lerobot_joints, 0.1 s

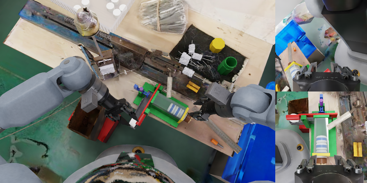R joints -108 -33 39 127 76 -22 -5, 302 -206 161, 11 31 -94, 89 -45 -5, 45. L joints 25 -38 27 -113 0 -25 72, 235 20 174, -36 -61 -71, -41 78 -46, 38. Camera 116 -6 1044, 27 2 -96, 7 -100 0
{"right_j1.pos": -108.0, "right_j2.pos": -33.4, "right_j3.pos": 39.0, "right_j4.pos": 126.9, "right_j5.pos": 76.2, "right_j6.pos": -21.5, "right_j7.pos": -5.3, "right_grip.pos": 44, "left_j1.pos": 25.3, "left_j2.pos": -38.3, "left_j3.pos": 27.3, "left_j4.pos": -113.1, "left_j5.pos": 0.2, "left_j6.pos": -24.6, "left_j7.pos": 72.0, "left_grip.pos": 37}

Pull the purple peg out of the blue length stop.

{"right_j1.pos": -110.7, "right_j2.pos": -33.7, "right_j3.pos": 42.2, "right_j4.pos": 126.7, "right_j5.pos": 78.0, "right_j6.pos": -17.8, "right_j7.pos": -3.6, "right_grip.pos": 39, "left_j1.pos": 22.0, "left_j2.pos": -39.1, "left_j3.pos": 29.2, "left_j4.pos": -114.0, "left_j5.pos": 5.4, "left_j6.pos": -26.5, "left_j7.pos": 72.1, "left_grip.pos": 31}
